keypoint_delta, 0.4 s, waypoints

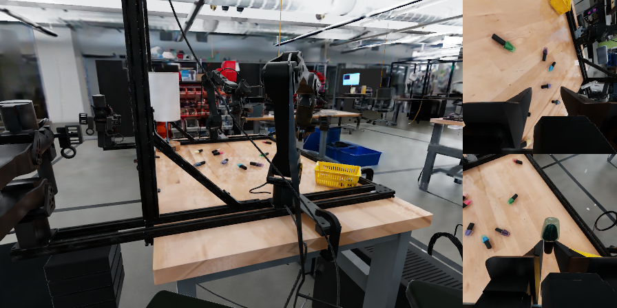R 268 195 930, 11 81 58, 98 1 -20, 16. L 39 199 1199, 9 72 -69, -27 -65 -71, 46. Camera 351, 0 27 96, 100 0 0

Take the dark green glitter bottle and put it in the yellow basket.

R583501485502546382469545382 L448517466519582584435532617
